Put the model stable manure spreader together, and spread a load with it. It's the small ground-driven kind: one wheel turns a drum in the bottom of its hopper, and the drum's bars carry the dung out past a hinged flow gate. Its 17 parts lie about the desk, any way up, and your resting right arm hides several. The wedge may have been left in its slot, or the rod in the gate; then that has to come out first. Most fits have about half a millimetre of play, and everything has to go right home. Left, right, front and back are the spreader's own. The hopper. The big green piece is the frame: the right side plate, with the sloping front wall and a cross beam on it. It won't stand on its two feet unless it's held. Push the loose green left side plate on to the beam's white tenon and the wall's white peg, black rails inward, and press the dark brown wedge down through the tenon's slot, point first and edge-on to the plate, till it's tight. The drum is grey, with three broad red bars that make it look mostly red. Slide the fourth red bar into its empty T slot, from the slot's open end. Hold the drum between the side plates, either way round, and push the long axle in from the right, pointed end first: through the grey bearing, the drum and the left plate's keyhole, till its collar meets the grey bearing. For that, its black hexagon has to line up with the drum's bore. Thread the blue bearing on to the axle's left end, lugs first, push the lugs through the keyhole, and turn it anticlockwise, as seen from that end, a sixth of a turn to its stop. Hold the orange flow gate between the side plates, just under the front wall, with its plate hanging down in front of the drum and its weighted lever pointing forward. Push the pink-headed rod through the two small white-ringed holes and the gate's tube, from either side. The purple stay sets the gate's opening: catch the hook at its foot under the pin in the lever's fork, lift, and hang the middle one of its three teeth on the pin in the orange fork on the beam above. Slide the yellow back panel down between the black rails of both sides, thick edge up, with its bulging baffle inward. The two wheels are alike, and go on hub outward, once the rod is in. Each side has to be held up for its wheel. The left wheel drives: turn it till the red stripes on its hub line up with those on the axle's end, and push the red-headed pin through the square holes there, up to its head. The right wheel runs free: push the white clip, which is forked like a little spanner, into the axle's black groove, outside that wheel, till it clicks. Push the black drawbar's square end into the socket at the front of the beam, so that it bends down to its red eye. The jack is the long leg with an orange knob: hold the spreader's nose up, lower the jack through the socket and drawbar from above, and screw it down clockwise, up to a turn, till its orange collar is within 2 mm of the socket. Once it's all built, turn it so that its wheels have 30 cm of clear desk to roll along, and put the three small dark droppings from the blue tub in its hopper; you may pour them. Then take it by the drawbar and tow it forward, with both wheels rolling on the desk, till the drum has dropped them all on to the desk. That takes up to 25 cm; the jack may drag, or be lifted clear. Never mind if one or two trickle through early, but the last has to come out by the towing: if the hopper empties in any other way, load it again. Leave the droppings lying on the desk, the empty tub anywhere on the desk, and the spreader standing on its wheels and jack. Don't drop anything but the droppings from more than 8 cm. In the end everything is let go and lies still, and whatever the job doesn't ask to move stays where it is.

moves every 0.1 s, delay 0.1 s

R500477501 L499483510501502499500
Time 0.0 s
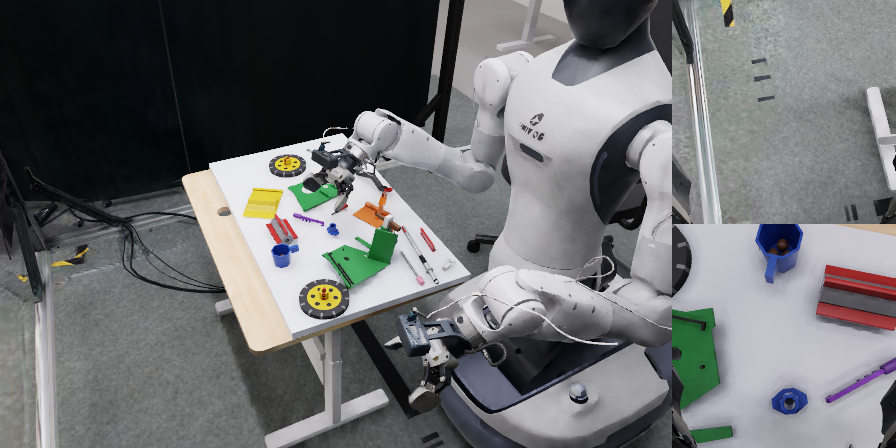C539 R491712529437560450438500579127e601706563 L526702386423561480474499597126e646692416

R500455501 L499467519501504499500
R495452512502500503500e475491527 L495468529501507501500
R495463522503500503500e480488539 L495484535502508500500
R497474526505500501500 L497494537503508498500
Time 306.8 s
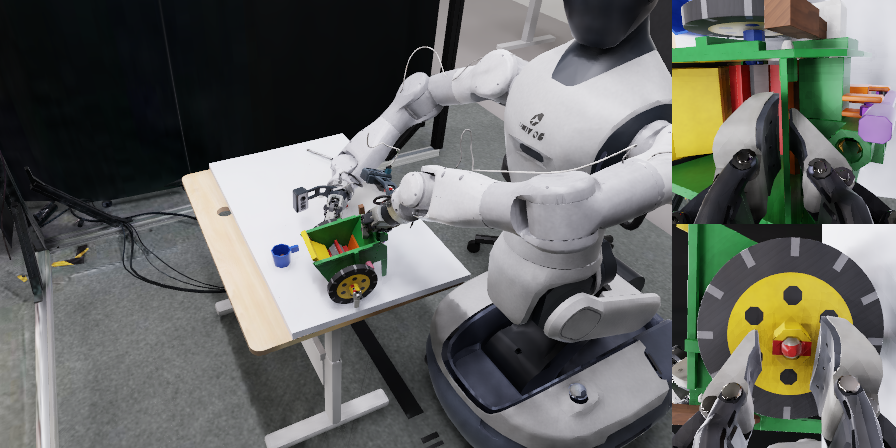C539 R498725515479508403497600509032e566669601 L520709500452576543587536532004e590628412

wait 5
R503498515
R506496530500501499500
R506499531
R508495527501508496500
R509490528500515493500
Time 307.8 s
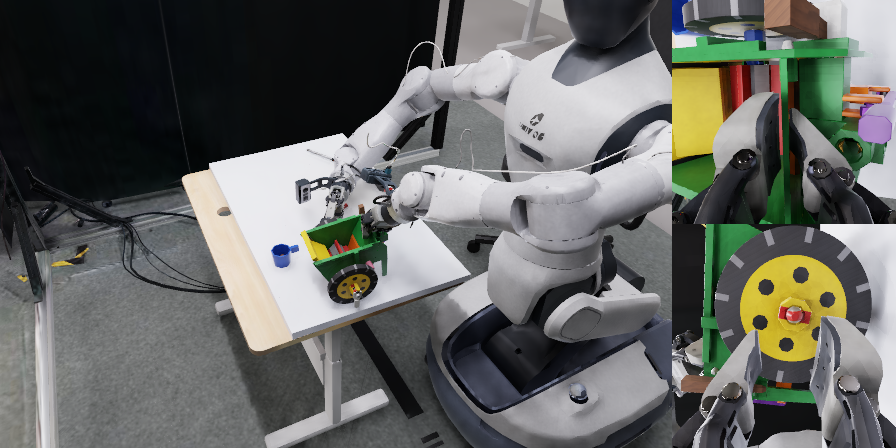C539 R499723524475508404499600508032e568664605 L520709500452576544587536532004e590628412

R513490528500517491500 L499501500498501499498
R515492524500516491500 L499503502496501499498
R514493520499516491500 L498504502495500499498
R512495518499516490500 L498504501495500499498
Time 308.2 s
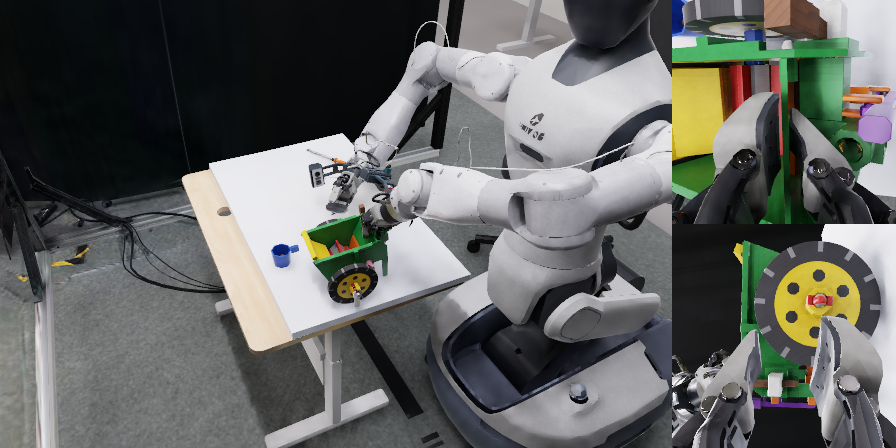C539 R501718535452510413512599505032e574650614 L520709501454578542588536530004e590628414

R512497514498516490500 L498502499
R510497512498517491500 L497500497
R510500509498517491500 L497500497
R509500508497516491500 L498500497
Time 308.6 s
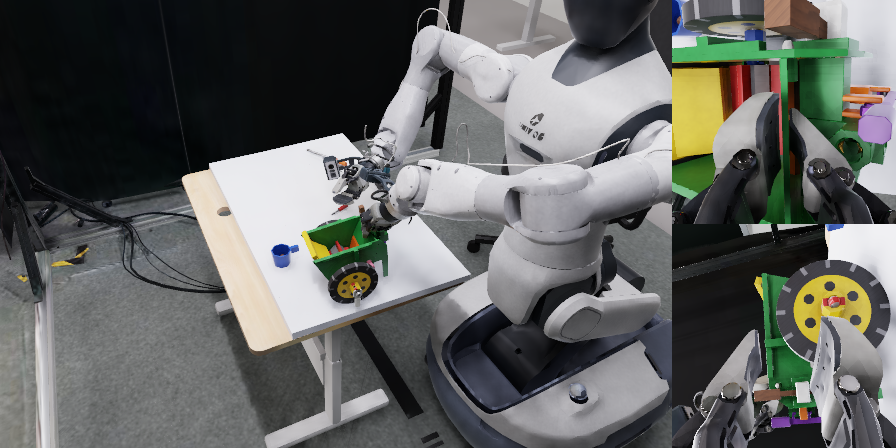C539 R503715541433515427524597497032e576640617 L520710501454580539589536529004e589627416

R508501506497516490500 L498500497
R506501506497516490500 L498500497
R506501504496516490500 L498500498
R506501504496516490500 L498500498
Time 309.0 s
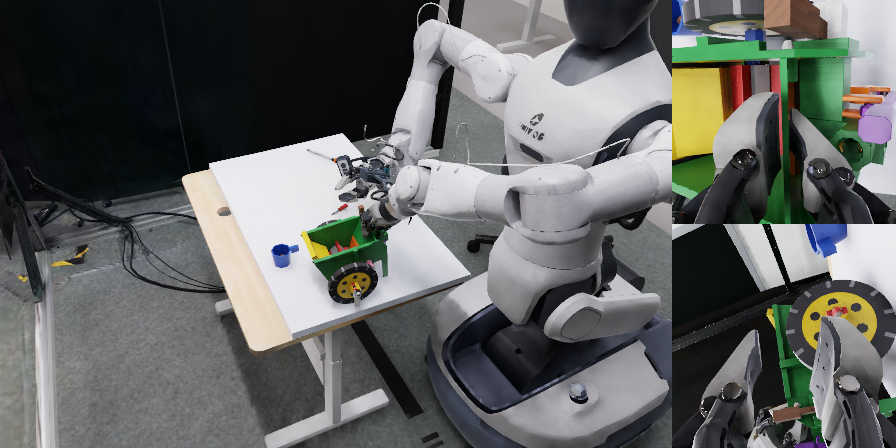C539 R505715544419522445535592485032e576636617 L520710501454580539589536529004e589627416

R506501503495515490500 L499500497
R505501503495515489500 L499500497
R504500502495515489495 L499500498
R503498501494514489495 L498500497
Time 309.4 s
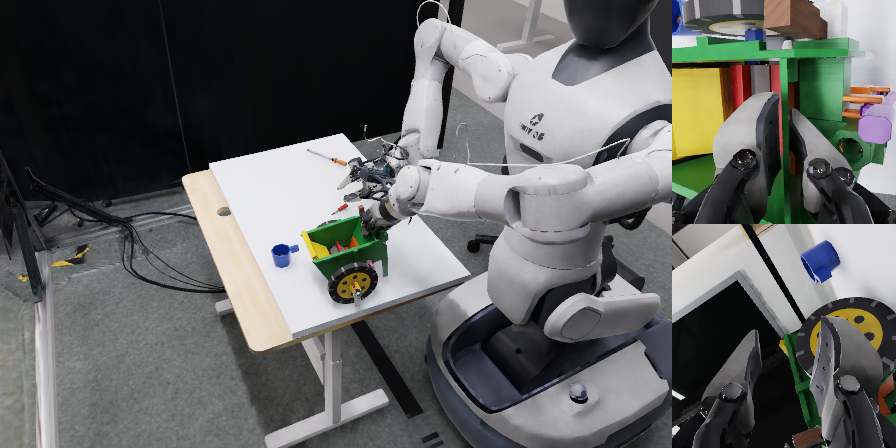C539 R506717546413532463544585470031e577636618 L520710501454580539589536529004e589627416

R502498501494513488500 L498500497
R501498502494513488500 L498500497
R501499503494512488500 L498500497
R502500504493511487500 L498500497
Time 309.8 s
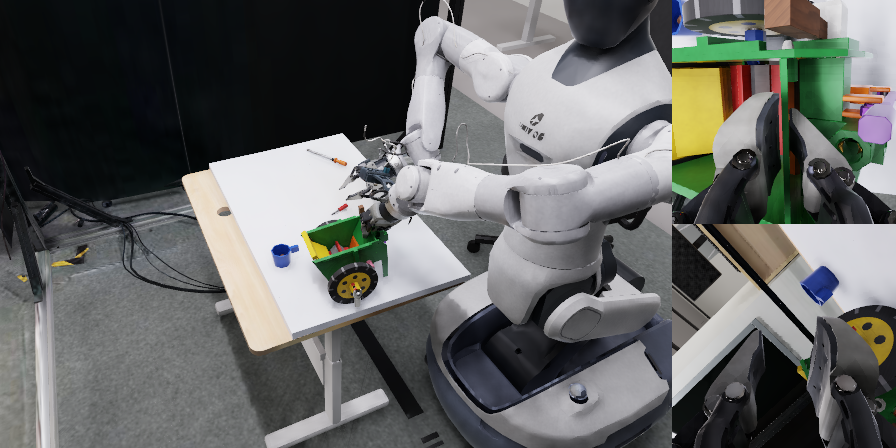C539 R507717548414546477551572453027e577634618 L520710501454580539589536529004e589627416

R502500506493510487500 L499500498
R501500506493509487500
R501501509493508486500
R501501510493507485500
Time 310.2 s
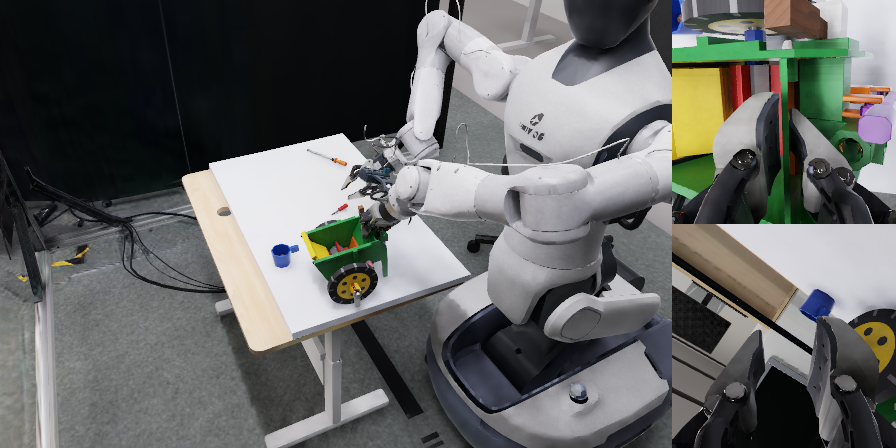C539 R509720551425564484557552436027e579630618 L520710501454580539589536529004e589627416

R501503513493506485500
R500504515493505485500
R500507520494504484500
R499508521495503484500
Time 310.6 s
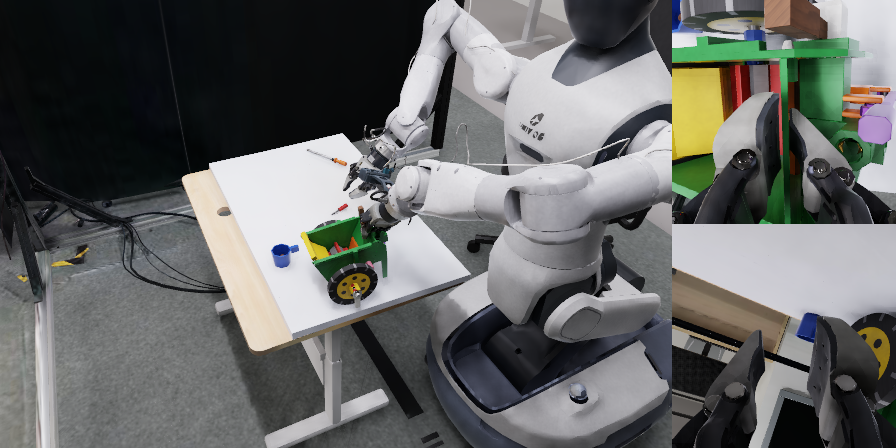C539 R511723555440578481562531428027e582624619 L519710501454580539588537529004e589627416

R499511523496503484500
R499512522497502486500
R499509518498502490500
R499508515499502492500
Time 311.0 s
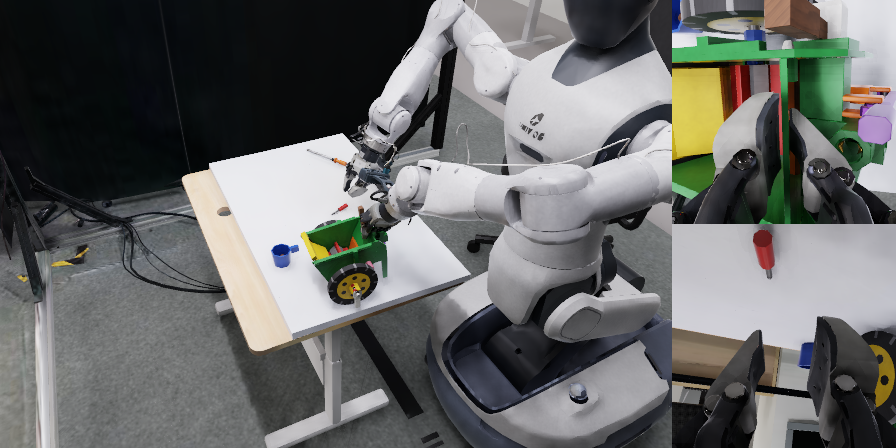C539 R512728563459588476565510425027e584623619 L519710501454580539588537529004e589627416

R499508512500501494500e503510503
R499507510500501495500e503511503
R500506507499501495500
R500506507500501496500
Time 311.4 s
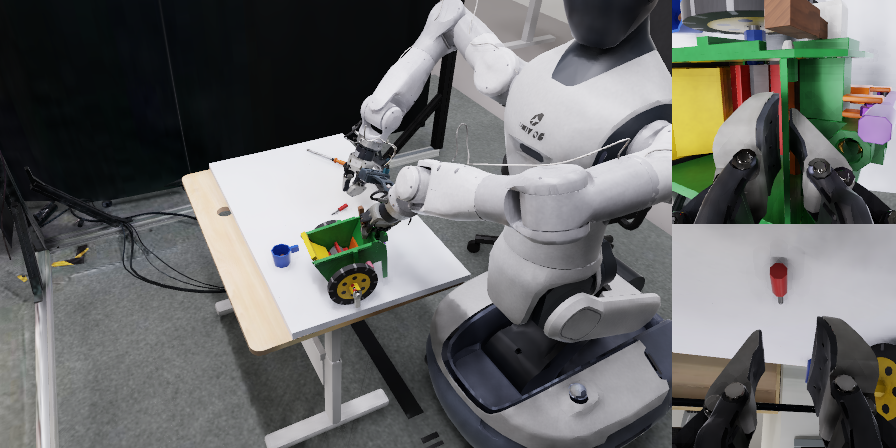C539 R512731566466591476565504424027e585625620 L519710501454580539588537529004e589627416

R500506506500501496500
R501506505500500496500
R500505506500500496500
R501504505
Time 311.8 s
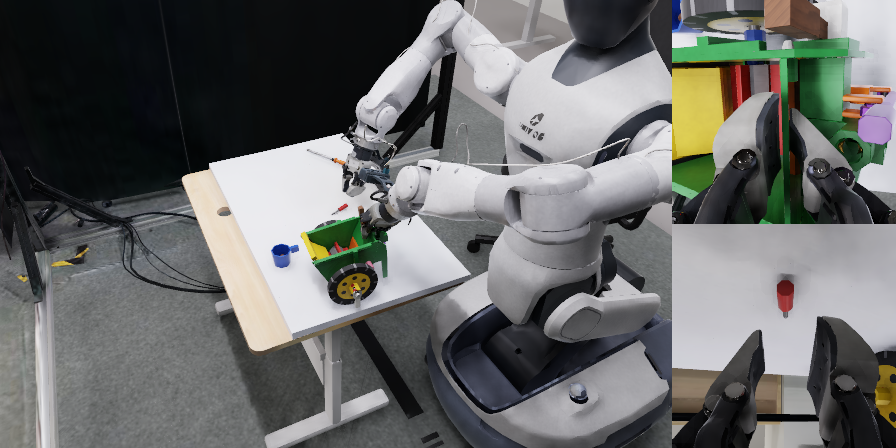C539 R512733568470592475565500424027e584626620 L519710501454580539588537529004e589627416

R500502503e503506502
Re503505502
hold
hold
